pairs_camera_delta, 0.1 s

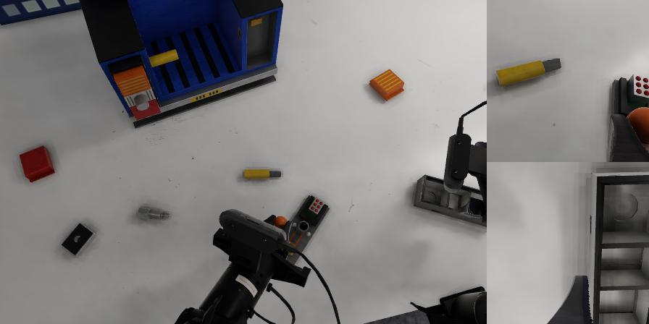R 374 48 638, 0 37 93, 30 -89 35, 71. L 55 102 604, 45 -46 77, 89 34 -31, 20. Camera 683, 0 -37 -93

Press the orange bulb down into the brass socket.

R: position x=+0 y=+0 z=+0 grip=+1 | L: position x=+15 y=+19 z=-8 rotation rx=+6.0 ry=-2.1 rz=+8.0 grip=-13
